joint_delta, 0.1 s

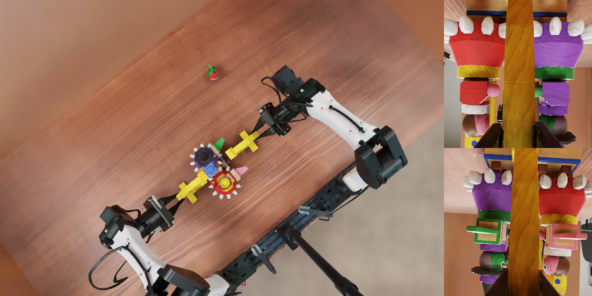R joints 0 98 65 -54 -58 91, 304 -100 166, 2 85 -53, -100 0 -3, 16. L joints 17 110 73 -79 56 -60, 297 195 151, 2 -87 -49, 100 2 0, 16. Camera 253 65 1273, 7 -6 -100, -61 -79 0

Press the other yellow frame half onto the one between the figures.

R501514473517490496484 L500500500500500500484
